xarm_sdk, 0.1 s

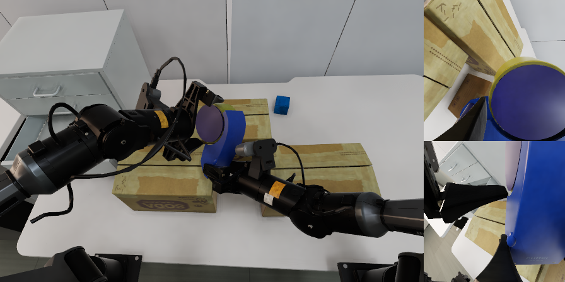R 218 38 232, 54 76 -37, 47 -63 -62, 58. L 280 61 319, 56 -52 -65, 47 -45 76, 99. Camera -11 9 705, 53 8 -84, 3 -100 -8
right.set_servo_cartesian([217.5, 38.0, 232.1, -120.7, -44.3, -13.1])
right.set_gripper_position(493)
left.set_servo_cartesian([279.8, 60.7, 319.2, 130.6, -0.4, 46.8])
left.set_gripper_position(846)

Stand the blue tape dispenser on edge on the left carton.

right.set_servo_cartesian([215.9, 28.8, 234.5, -124.7, -42.7, -8.5])
right.set_gripper_position(149)
left.set_servo_cartesian([257.5, 106.4, 330.7, 135.4, -2.7, 49.8])
left.set_gripper_position(701)
